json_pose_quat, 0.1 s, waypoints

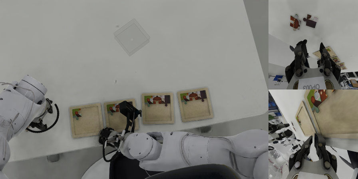R 338 135 16, 42 56 -71, -42 -57 -71, 6. L 422 311 45, -6 2 -100, 75 -65 -5, 40. Camera 131 59 1392, 24 -4 -97, -18 -98 0
{"right": {"position": [0.338, 0.135, 0.016], "rotation": [0.363, -0.876, 0.292, -0.121], "gripper": 0.006}, "left": {"position": [0.422, 0.311, 0.045], "rotation": [0.020, -0.909, -0.416, 0.021], "gripper": 0.040}}

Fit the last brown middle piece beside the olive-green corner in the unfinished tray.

{"right": {"position": [0.339, 0.135, 0.016], "rotation": [0.362, -0.877, 0.292, -0.122], "gripper": 0.007}, "left": {"position": [0.425, 0.362, 0.035], "rotation": [0.017, -0.956, -0.294, 0.011], "gripper": 0.041}}
